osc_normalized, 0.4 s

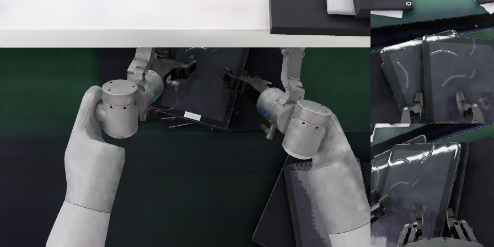R 559 -62 88, 67 35 -66, 3 -90 -44, 35. L 598 62 87, 66 -37 -66, -30 -93 22, 50. Camera 132 53 1098, 31 -1 -95, -2 -100 0

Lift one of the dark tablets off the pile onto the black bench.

[0.016, 0.032, 0.006, -0.004, -0.002, 0.001, 0.03, -0.008, -0.034, 0.003, 0.001, -0.002, 0.005, -0.41]
